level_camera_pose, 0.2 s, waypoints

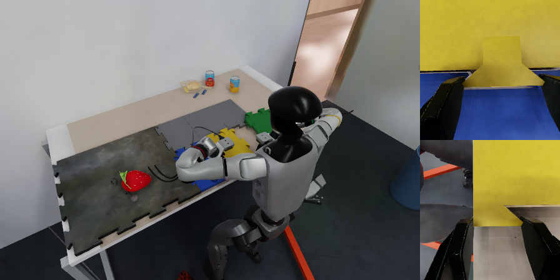R 228 798 733, -50 82 -29, -52 -1 86, 41. L 58 788 685, 42 87 25, 51 0 -86, 66. Camera 828, 0 69 72, 100 0 0
R557700433450582471448499586041 L514697421542587525551500414066

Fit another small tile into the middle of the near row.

R556701434450581470448500586000 L514699422542588524551500414024
